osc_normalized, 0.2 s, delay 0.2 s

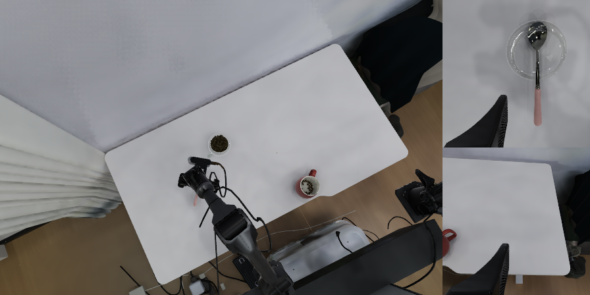R 97 -313 369, 78 -3 -62, 1 -100 6, 100. L 420 387 109, -2 0 -100, -60 -80 1, 100. Camera 244 365 1425, 20 -9 -98, -46 -89 -1

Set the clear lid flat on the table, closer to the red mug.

[0.000, 0.000, 0.000, 0.000, 0.000, 0.000, -1.00, 0.055, -0.002, -0.035, -0.001, 0.004, 0.000, -1.00]
